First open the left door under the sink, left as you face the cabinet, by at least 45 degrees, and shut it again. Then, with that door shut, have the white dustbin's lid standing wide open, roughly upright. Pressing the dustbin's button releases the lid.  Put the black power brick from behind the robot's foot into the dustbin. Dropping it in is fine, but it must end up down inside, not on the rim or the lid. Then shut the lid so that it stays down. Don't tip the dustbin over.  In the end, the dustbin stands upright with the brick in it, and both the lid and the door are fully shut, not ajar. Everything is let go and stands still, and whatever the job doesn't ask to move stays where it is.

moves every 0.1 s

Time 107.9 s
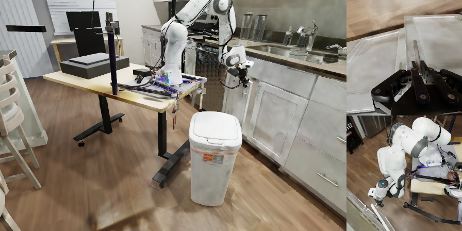C529 R646639631534594507481499598014e563491611

R450500496499510504490
R448500498499511504490
R443500499499513505490
R453500500499510504490
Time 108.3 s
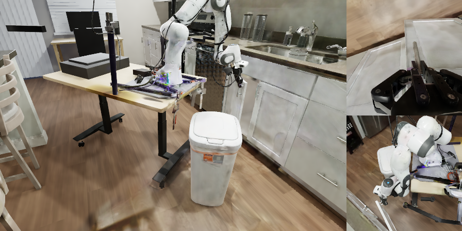C529 R632639630530595502494499600014e558487616

R451500502499510504490
R450499504499511505490
R444499505500512506490
R455499505500509505490
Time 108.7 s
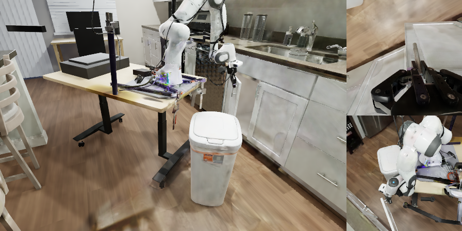C529 R621639630526597499506500600014e553484621

R453499507500509505490
R452499509500510506490
R446499511500512506490
R457499510500509505490
